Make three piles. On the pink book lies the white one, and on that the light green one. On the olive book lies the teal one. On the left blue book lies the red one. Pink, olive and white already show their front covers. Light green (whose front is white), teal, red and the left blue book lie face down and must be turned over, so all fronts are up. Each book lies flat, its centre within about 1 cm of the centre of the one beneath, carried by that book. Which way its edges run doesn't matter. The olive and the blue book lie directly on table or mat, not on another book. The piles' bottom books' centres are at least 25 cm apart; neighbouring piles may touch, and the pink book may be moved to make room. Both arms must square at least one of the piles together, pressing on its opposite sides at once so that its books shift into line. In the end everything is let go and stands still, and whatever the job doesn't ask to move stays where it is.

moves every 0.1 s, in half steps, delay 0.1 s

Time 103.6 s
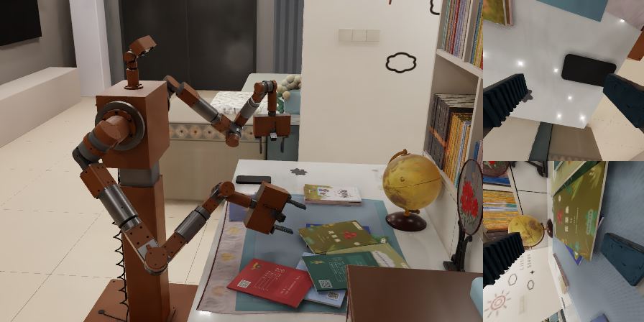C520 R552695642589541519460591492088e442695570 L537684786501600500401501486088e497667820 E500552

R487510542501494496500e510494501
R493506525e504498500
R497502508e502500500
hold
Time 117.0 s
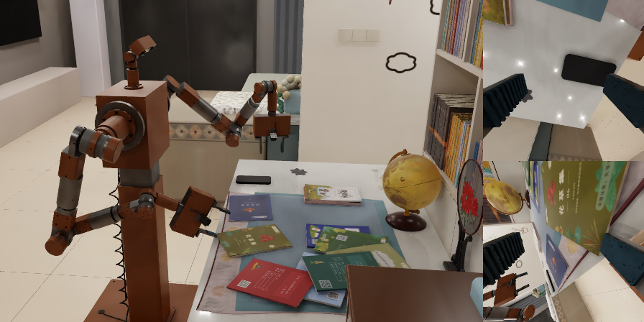C520 R486706655581551530452586483088e355702631 L537684786501600500401501486088e497667820 E500552

R485490496
R487478496
R489474495
R492476497
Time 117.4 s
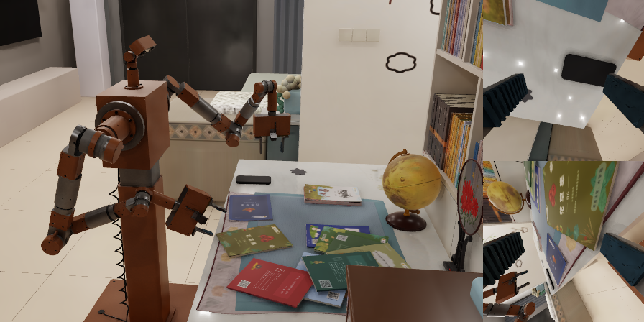C520 R483704654581551530452586483088e353702630 L537684786501600500401501486088e497667820 E500552

R494480497
R492480497
R489476495e500494520
R491474495e505494524
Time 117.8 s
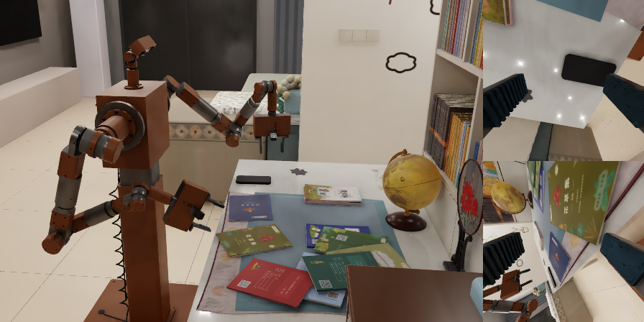C520 R481699653581551530452586483088e354701632 L537684786501600500401501486088e497667820 E500552

R492474497
R492480497
R496490499
hold
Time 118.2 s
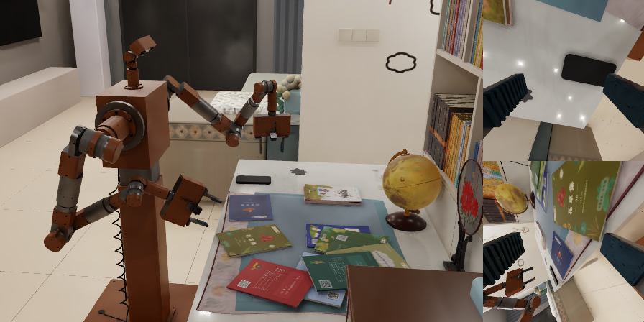C520 R480694653581551530452586483088e355701635 L537684786501600500401501486088e497667820 E500552

hold
hold
R507504491498500500500e512506499
R525512471494502503500e540518497
R549518443490502503500e578534494
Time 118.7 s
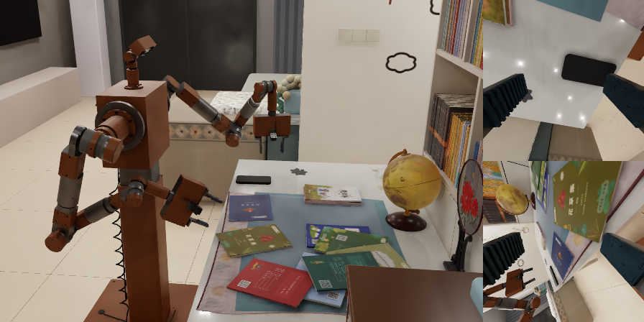C520 R481695651581552529451586482088e359702635 L537684786501600500401501486088e497667820 E500552

R569516421486502504500e614540490
R583506403488504503500e642540488
R588490396492504503500e661530486
R587474394e677516482
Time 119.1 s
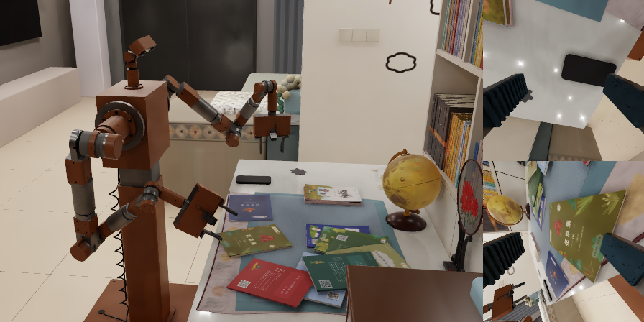C520 R495698633579557523447582476088e383709633 L537684785501600500401501486088e497667820 E500552

R583454407504500500500e679498481
R571444421508498499500e673482480
R561432438511494495500e655470482
R545436456511492495500e629464484
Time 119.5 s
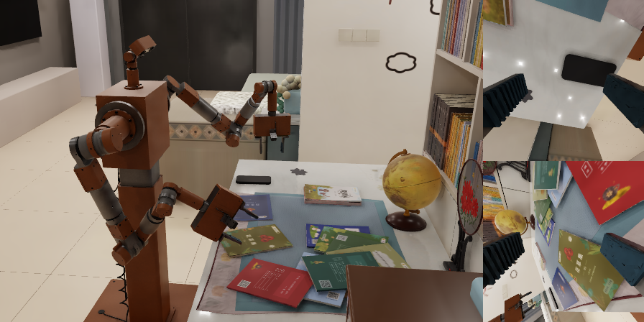C520 R511689614578557526447582477088e418709629 L537684785501600500401501486088e497667820 E500552

R532446470509494493500e594466490
R520464485505496493500e554478495
R507486495e520492498
R502496498
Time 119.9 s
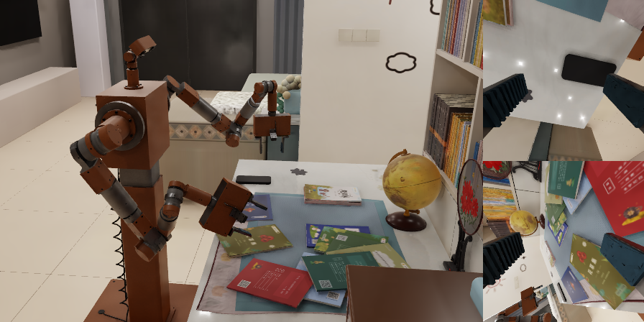C520 R516680609579553532451585480088e436703627 L537684785501600500401501486088e497667820 E500552

hold
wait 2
R505504489e506496499
R519516457498502502500e524490495
R533528423497504504500e541480491
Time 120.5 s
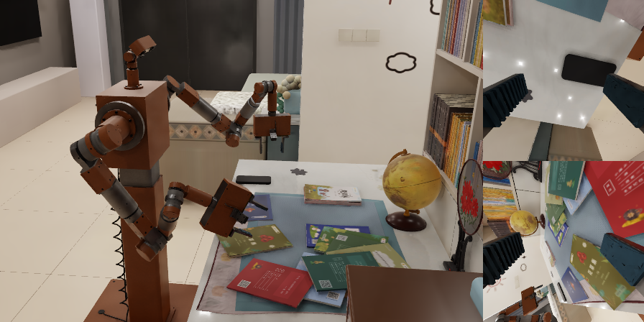C520 R517681607578553533451585480088e438702627 L537684785501600500401501486088e497667820 E500552

R539538406e555472487
R539544406498500502500e561466486
R536546417500496502500e560462482
R530542436504494500500e554464483
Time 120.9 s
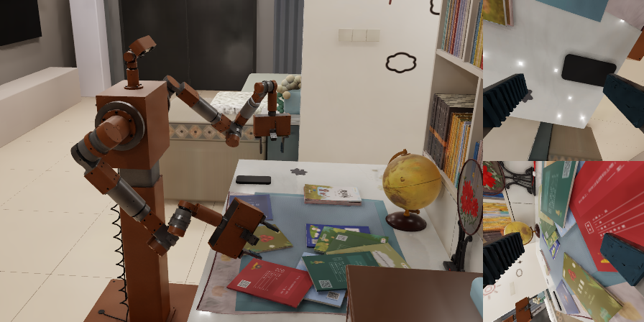C520 R525690588577556531449583478088e449697624 L537684785501600500401501486088e497667820 E500552

R523532461504492500500e543470487
R513518478e525480493
R507506491e510492499
hold
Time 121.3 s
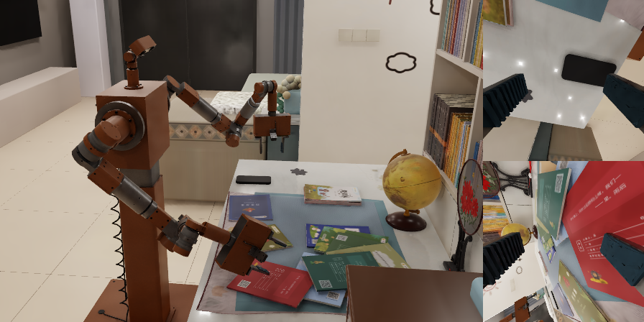C520 R529696580576555535450584477088e457691622 L537684785501600500401501486088e497667820 E500552

hold
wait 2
R500508500
R500516498
R500516498502500498500
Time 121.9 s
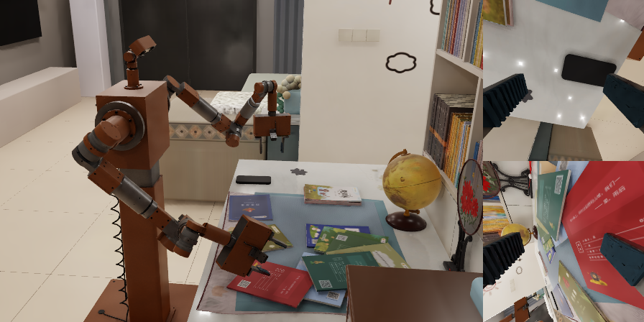C520 R529697580576555535450584477088e457691621 L537684785501600500401501486088e497667820 E500552

R500516500
R500516500
R502514500
R502512498
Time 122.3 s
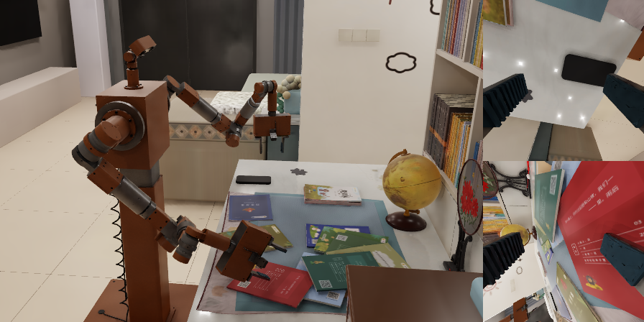C520 R530701579576554535451584478088e455692622 L537684785501600500401501486088e497667820 E500552

R500510498
R500510500
R500508500
R500508500
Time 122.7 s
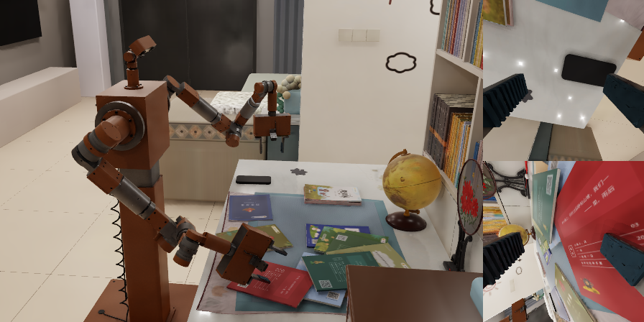C520 R530703579576554535451584478088e454693622 L537684785501600500401501486088e497667820 E500552

R500508500
R500506500
R500506500
R500506500
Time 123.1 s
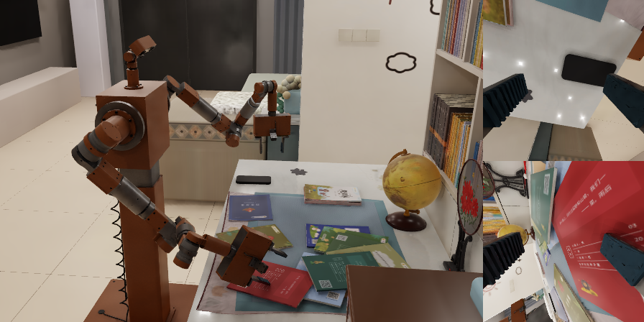C520 R530704579576554535451584478088e454693622 L537684785501600500401501486088e497667820 E500552

R500506500
R500508500
R500508500
R500506500
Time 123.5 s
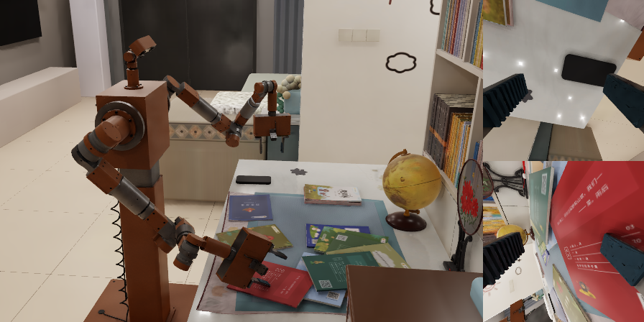C520 R530706579576554535451584478088e453694623 L537684785501600500401501486088e497667820 E500552

R500508500
R500506500
hold
hold
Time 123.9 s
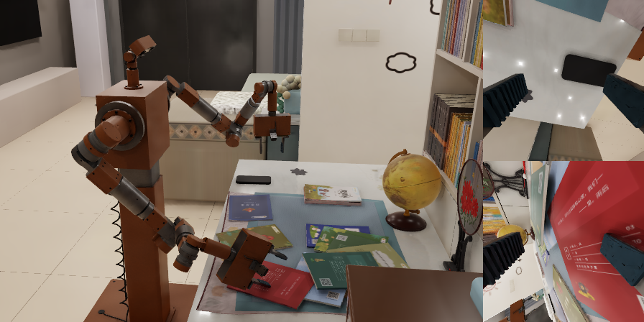C520 R530706579577553535451585478088e453694623 L537684785501600500401501486088e497667820 E500552

hold
hold
R492504499
R483508496
R477508493
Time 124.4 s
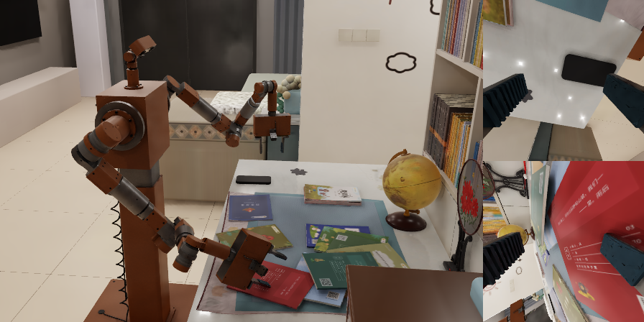C520 R530706579577553535452585478088e453694623 L537684786501600500401501486088e497667820 E500552

R473506491
R471506492
R471506492
R475504491
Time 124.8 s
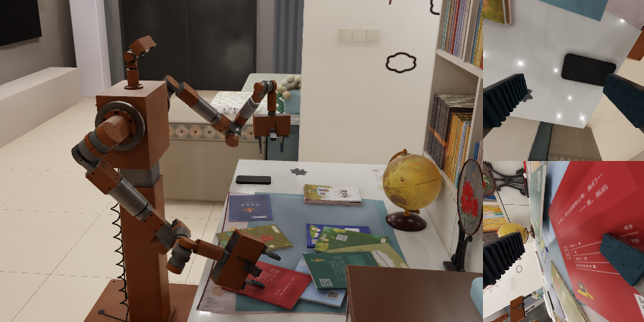C520 R525706578577552536453585478087e451696622 L537684786501600500401501486088e496667820 E500552

R475504491
R473506491
R473506491
R473506491
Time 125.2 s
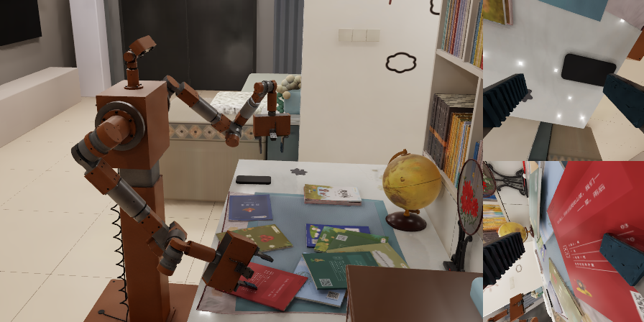C520 R519707576577552536453585478087e449697621 L537684786501600500401501486088e496667820 E500552

R475506491
R475508491
R473508491
R471506491
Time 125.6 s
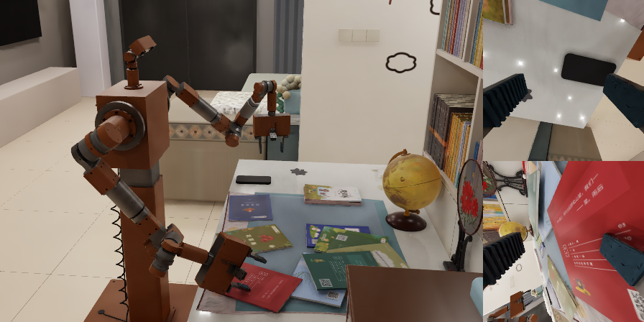C520 R514707575577552536453585478087e447699619 L536684786501600500401501486088e496667820 E500552

R471508491
R475508491 B500500493
R475506491 B500500492
R471508491 B500500494
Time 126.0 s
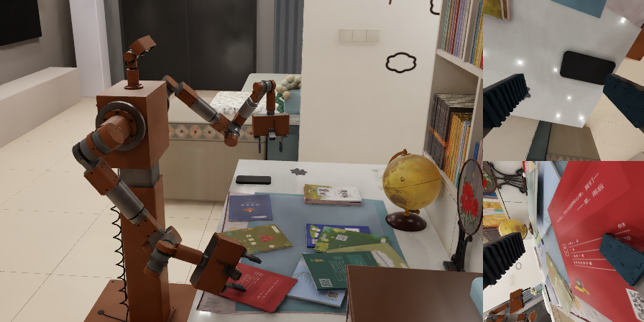C520 R511707575577552537453586477087e445700618 L536684787501600500401501485088e495667821 E500552

R500500500500500500500 B500500500
R500500500500500500500
R494506501
R502504500
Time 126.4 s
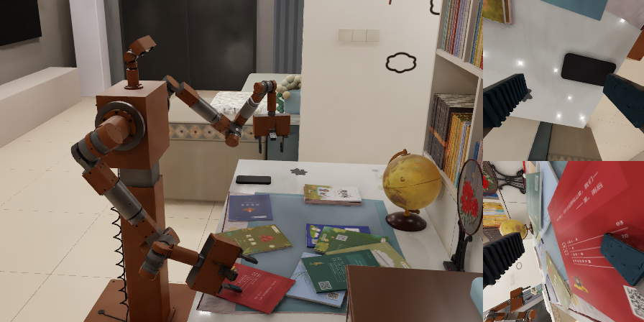C520 R508707574577552537453585477088e444701617 L536684786501600500401501486088e496667820 E500552

hold
hold
R500490500
R500478500
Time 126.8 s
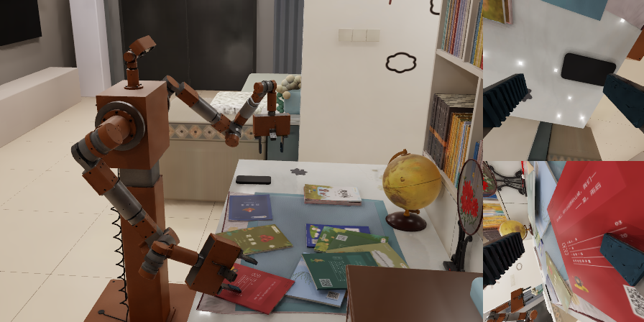C520 R508707574577552537452585478088e444701617 L536684786501600500401501486088e496667820 E500552

R500474500498500502500
R500474500
R502472498
R502474498500502502500
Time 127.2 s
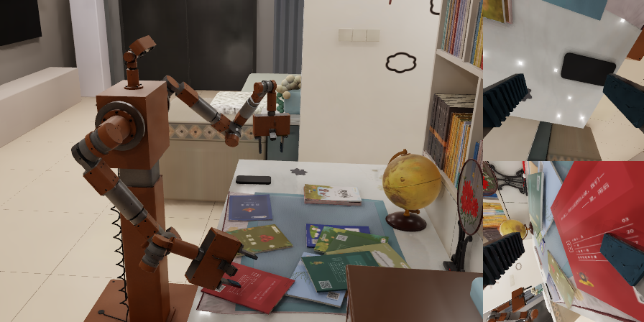C520 R508702574576554537451584477088e447699615 L536684786501600500401501486088e496667820 E500552

R500486498
hold
hold
hold
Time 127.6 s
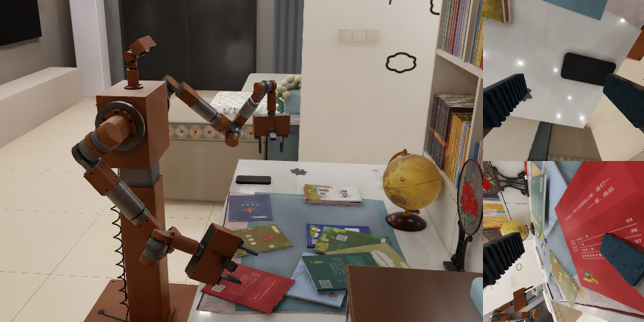C520 R508700574576554536451584478088e448699614 L536684786501600500401501486088e496667820 E500552

R504506502
R506512501
R504512502
R504512502
R504510502
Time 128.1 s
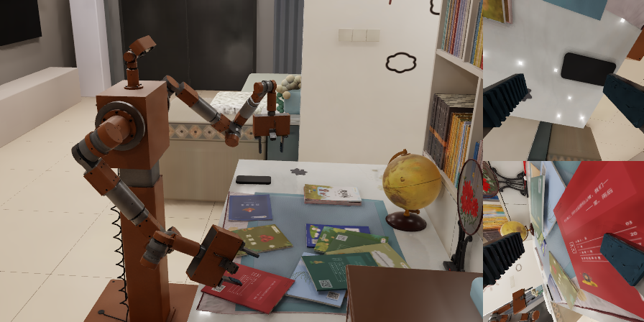C520 R509701573576554536451584478088e448699615 L536684786501600500401501486088e496667820 E500552

R504510502
R504508502
R502508502
R502506502
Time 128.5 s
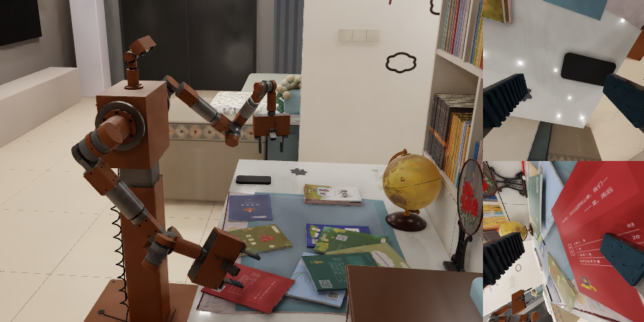C520 R510703574576554536451584478088e447699616 L536684786501600500401501486088e496667820 E500552

R502506502
R502506502
R502504502
R502506500
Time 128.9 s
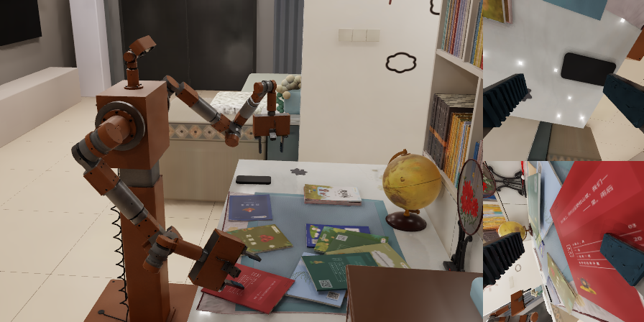C520 R510705574576554536451584478088e447699617 L536684786501600500401501486088e496667820 E500552

R500508500
R500506500
R500506500
R500508500
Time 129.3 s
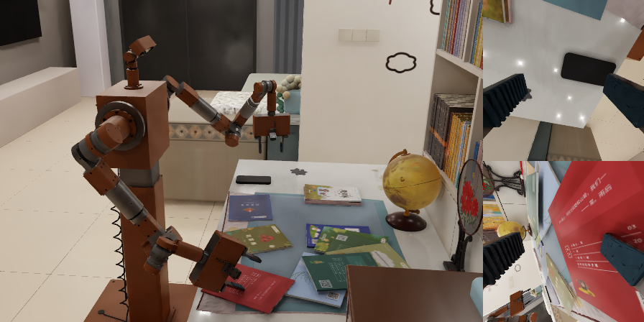C520 R511706574576554536450584477088e446700617 L536684786501600500401501486088e496667820 E500552

R500508502
R500506502
hold
hold
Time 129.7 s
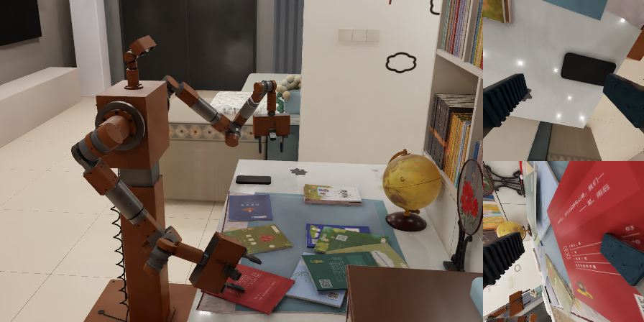C520 R511707574576554536451584477088e446700618 L536684786501600500401501486088e496667820 E500552

hold
hold
R492504497
R483506494
R477506493
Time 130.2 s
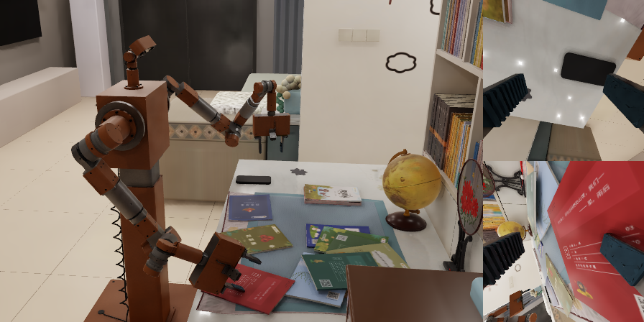C520 R510707574577554536452584477088e445700617 L536684787501600500401501486088e496667820 E500552

R475504493
R473506491
R473504489
R500500500500500500500
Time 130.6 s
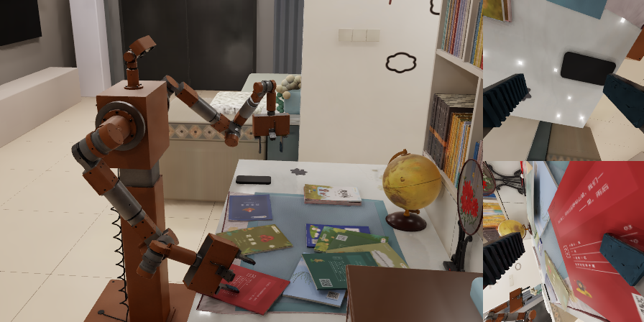C520 R506707573577553536452585477087e443701616 L536684787501600500401501485088e495667821 E500552

R500500500 B500500500
R494502499
R498502498
R498502500
